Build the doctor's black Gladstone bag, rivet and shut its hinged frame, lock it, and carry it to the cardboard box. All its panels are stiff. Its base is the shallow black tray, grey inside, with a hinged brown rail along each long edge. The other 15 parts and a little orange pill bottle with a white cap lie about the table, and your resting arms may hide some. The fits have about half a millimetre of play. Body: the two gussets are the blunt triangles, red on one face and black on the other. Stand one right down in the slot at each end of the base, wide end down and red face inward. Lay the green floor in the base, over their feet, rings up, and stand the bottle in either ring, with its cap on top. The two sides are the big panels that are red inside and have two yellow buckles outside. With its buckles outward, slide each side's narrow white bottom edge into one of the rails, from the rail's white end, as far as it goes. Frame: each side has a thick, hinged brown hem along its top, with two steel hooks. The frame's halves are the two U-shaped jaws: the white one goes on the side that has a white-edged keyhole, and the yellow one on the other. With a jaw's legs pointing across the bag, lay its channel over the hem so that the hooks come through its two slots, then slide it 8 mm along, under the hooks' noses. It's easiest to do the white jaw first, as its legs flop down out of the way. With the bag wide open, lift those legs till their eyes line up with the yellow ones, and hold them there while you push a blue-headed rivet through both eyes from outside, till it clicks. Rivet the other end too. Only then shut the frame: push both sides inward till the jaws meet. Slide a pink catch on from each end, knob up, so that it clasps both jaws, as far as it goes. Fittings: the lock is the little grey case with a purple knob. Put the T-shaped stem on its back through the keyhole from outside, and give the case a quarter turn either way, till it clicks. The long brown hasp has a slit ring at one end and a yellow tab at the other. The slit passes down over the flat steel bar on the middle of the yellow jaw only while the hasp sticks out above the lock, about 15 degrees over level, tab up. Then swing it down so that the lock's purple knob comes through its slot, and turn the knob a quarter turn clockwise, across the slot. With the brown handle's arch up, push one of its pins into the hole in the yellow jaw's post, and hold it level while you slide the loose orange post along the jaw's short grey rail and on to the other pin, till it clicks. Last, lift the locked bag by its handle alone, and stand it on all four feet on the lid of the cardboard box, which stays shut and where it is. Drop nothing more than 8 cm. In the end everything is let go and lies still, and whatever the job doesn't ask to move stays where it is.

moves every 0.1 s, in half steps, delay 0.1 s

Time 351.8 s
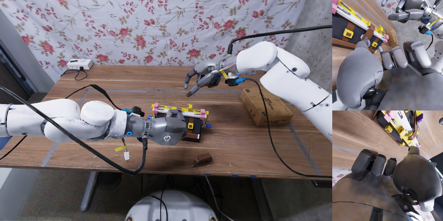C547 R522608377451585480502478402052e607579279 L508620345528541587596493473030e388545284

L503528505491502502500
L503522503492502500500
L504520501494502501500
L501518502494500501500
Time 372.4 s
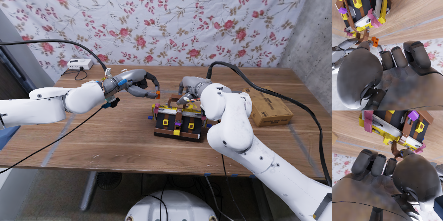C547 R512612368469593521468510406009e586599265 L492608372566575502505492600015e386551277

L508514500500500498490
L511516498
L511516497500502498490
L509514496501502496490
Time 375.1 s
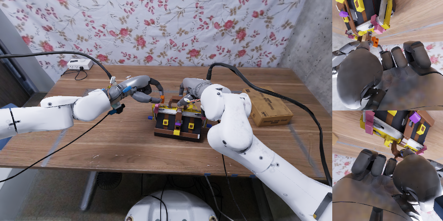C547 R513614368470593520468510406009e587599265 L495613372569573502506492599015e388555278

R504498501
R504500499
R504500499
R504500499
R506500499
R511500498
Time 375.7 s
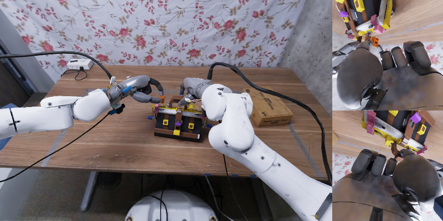C547 R513614368470593520468510406009e587599265 L495613372569573502506492599015e388555278

R513500499
R513500499
R508500500
hold
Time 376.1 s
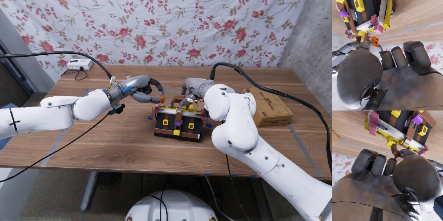C547 R515614368470593520468510406009e589598264 L495613372569573502506492599015e388555278

hold
hold
L507508498
R500500500 L512512495
L514514493500500502490
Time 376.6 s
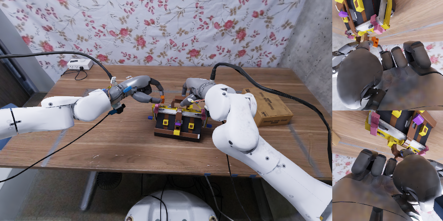C547 R515614368470593520468510406009e589598264 L496614372568573503506491599015e388555278

R500500500500500502494 L512514493
L510514492
R500500500 L508516492
L504520493
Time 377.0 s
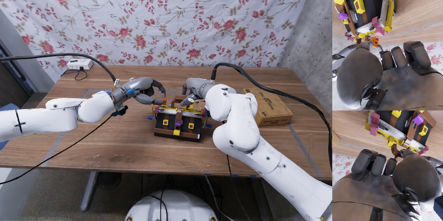C547 R515614368469593520468510406009e589598264 L497616372568574503505491599015e389556279

L503514495
L503508495
L501504496
L501504496
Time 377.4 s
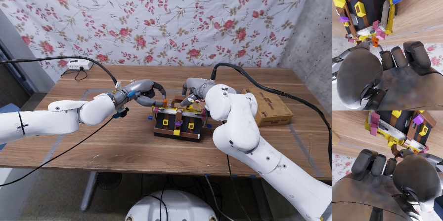C547 R515614368469593520468510406009e589598264 L498618371568574503506491599015e390557279

L500504498
L500504498
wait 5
L500504500
L500508500
L500510498
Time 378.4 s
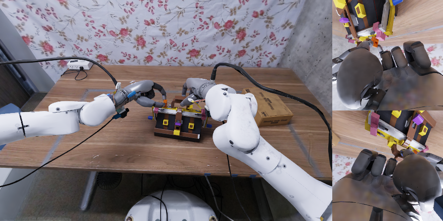C547 R515614368469593520468510406009e589598264 L498618371568574502506492599015e390558279

L500510498
L500506500
hold
hold
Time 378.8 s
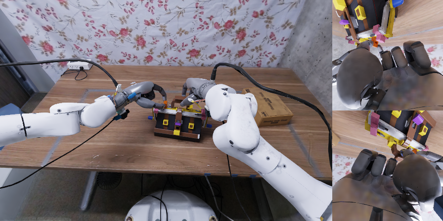C547 R515614368469593520468510406009e589598264 L498620371568573502506491599015e390558280

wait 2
L500502498498500501490
L503500497496500501490
L505500497
L505500497
L505500497
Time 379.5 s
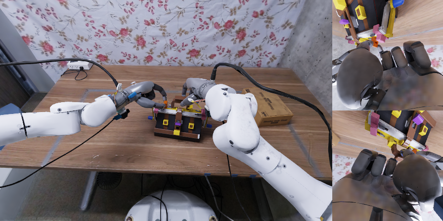C547 R515614368469593520468510406009e589598264 L498620371568574502505493600015e390558280

L505500497
L505500495
L507500496
L511500497
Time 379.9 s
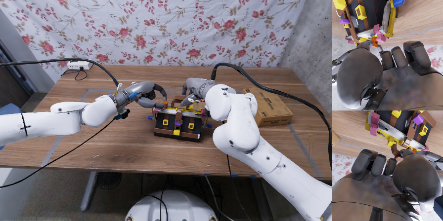C547 R515614368469593520468510406009e589598264 L499620371568574502505493600015e390558280

L500500500
L500500500
hold
hold
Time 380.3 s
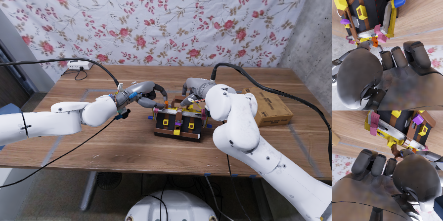C547 R515614368469593520468510406009e589598264 L499620371568574501506493600015e391558280

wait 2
L498500501497502503490
L500500502
hold
L501500502
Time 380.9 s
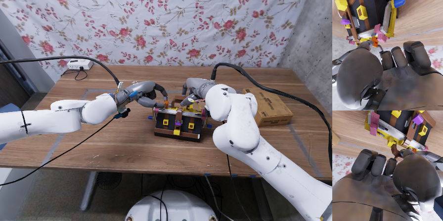C547 R515614368469593520468510406009e589598264 L499620371567574500507494600015e391558280

L502500500
L502500499
L502500499
L507500498
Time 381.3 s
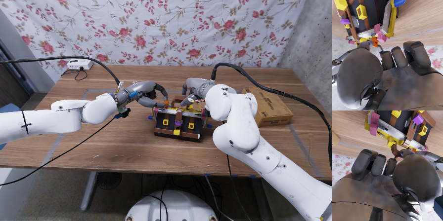C547 R515614368469593520468510406009e589598264 L499620371567574500506494600015e391558281

L511500497
L500500500
L500500500
hold
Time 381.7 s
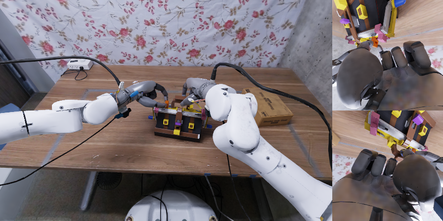C547 R516614368469593520468510406009e589598264 L500620371567574500506494600015e391558281

hold
hold
L498500500
L496500499500504502490
L498500501
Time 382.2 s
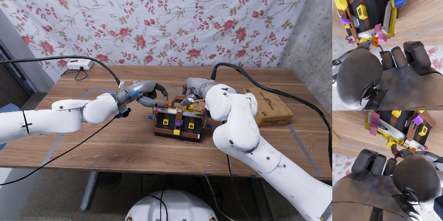C547 R516614368469593520468510406009e589598264 L500620371567575499507495600015e391558281

L499500504
L500500502
L502500500
L502500499
hold
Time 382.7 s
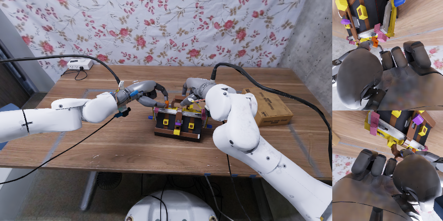C547 R516614368469593520468510406009e589598264 L500620371566575499508495600015e391558281

L507500498
L511500497
L500500500
L500500500
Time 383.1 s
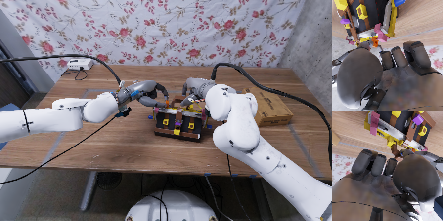C547 R516614368469593520468510406009e589598264 L500620371566575499508495600015e391558281

hold
hold
hold
R500500500498502501494
R500500500495502503494
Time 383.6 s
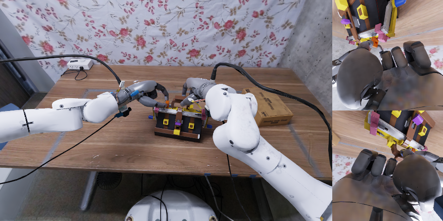C547 R516614368469593520468509406009e589598264 L500619371566575499508495600015e391558281

L502500500
R500498500
R500500502 L502500499
hold
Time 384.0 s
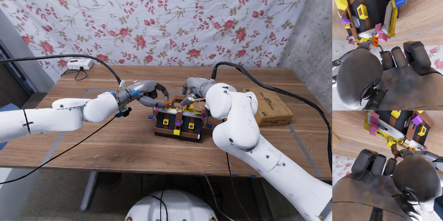C547 R516614368468593519467508406009e588598264 L500619371566575499508495600015e391558281

R501502502
L502500499
hold
L504500499
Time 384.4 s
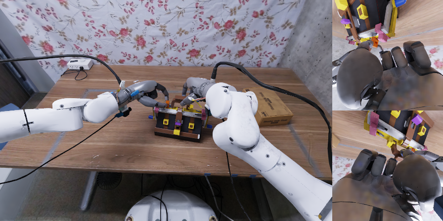C547 R516614368468593518467507406009e588598264 L500620371566575499508495600015e391558281

R500500500 L504500499
R500500498 L504500499
R500500500 L500500500
hold
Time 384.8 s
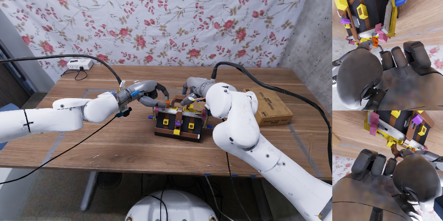C547 R516614369468593518467507406009e588598264 L500620371566575499508495600015e391558281

hold
hold
R500500500
R502502500498502500494
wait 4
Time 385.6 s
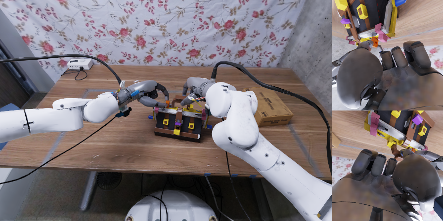C547 R516614369468593518466507406009e588598265 L500620371566575499508495600015e391558281

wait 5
L502500500498500500490
hold
R500498500 L502500499
R502500500
R501500502
R501502502
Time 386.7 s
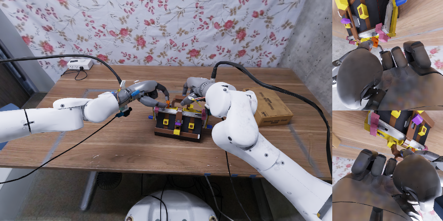C547 R516614369468593518466506406009e588598265 L501620371566575498508495600015e391558282

L502500499
hold
hold
R500500500
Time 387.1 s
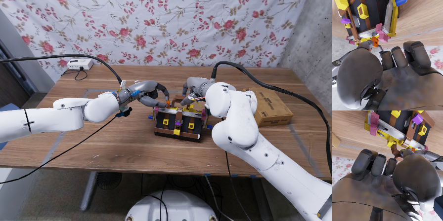C547 R516614369468593518466507406009e588598265 L501620371566575498508495600015e391558282

R500500498 L502500499
L504500499
L506500499
L504500499
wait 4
L500500498501500496490
L502500499
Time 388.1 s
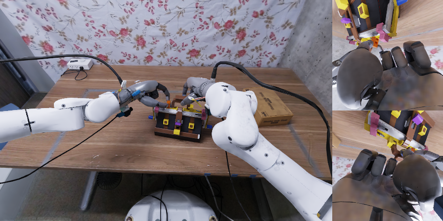C547 R516614369468593518466507406009e588598265 L501620371566575498508495600015e392558282

R500498500
R500498502
R499500504
R499502504 L502500499
R501504504
R500502502 L502500499
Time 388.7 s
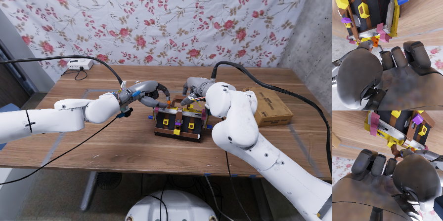C547 R516614369468593518466507406009e588598265 L502620371567574499508495600015e392559282

L502500499
R500500500
R500498498 L502500499
R500500500 L504500499
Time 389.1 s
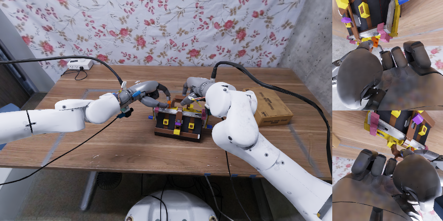C547 R516614369468593518466507406009e588598265 L502620371567574499508495600015e392559282

L504500499
hold
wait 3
L506500499
L511500498
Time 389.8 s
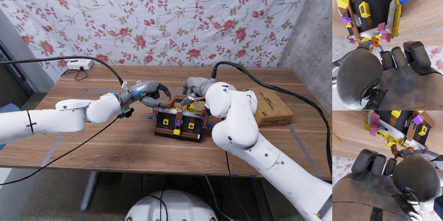C547 R516614369468593518466507406009e588598265 L503620371567574499508495600015e392559282

L509500498
L507500498
L500500500
hold
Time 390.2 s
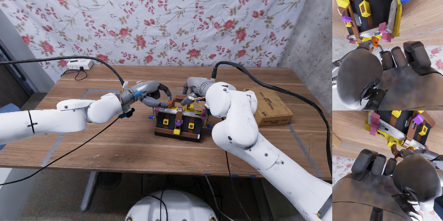C547 R516614369468593518466507406009e588598265 L503620371567574499507495600015e392559282

hold
hold
hold
R500500500499500498522 L502500500500500500522
R500500500499500498522 L502500500500500500522
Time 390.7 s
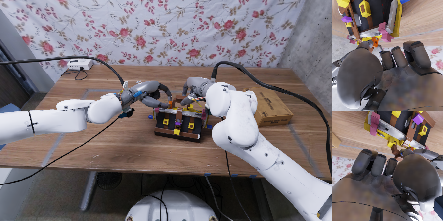C547 R516614369469593518466507406010e588598265 L503620371567574499508495600015e392559282

R500500500500500500516 L502500500500500500515
R503496503
R504498501
hold
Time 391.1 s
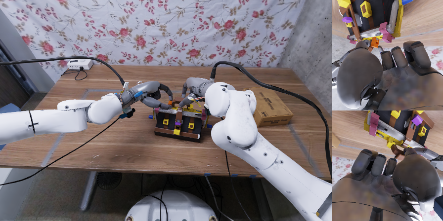C547 R516614369469593517466506406025e588598266 L504620370567574498508495600030e392559282

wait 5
R505472497 L479478501
R510444494 L461456501
R508438500505490495500 L445440505
R503452503509480490500 L443436507
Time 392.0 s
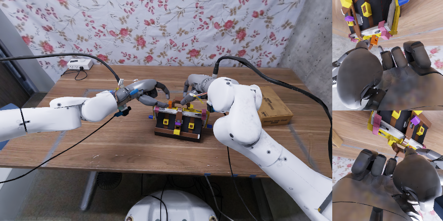C547 R517607367469594517468507405025e590596268 L498614370568574498508496600030e389555279

R506472501507480489500 L451448507
R505480503507482489507 L447454506
R503486503507480489507 L441454504
R501488502505478487500e541470510 L433452506
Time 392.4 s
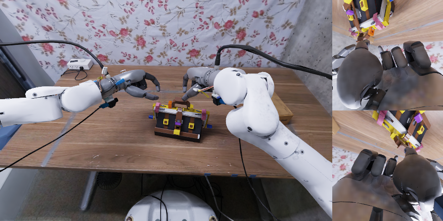C547 R517604367473595516481511402030e596593270 L490606370568574498508496600030e385549275

R505492503504488493500e528476511 L455468508
R504490507506488493505 L457498506
R500496502504484493500 L458518502
R501494502504486491500 L452530505
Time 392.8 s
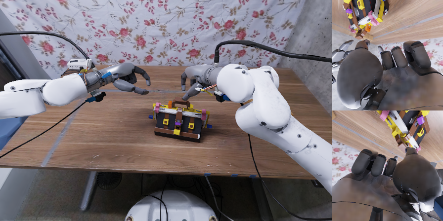C547 R516603367477596515493514401034e601589271 L481601371568573498509494599030e382545272

R505494505504490493500 L460528503
R501496502503492495500 L469520501
R501496502503494497500 L475516500
L484510500
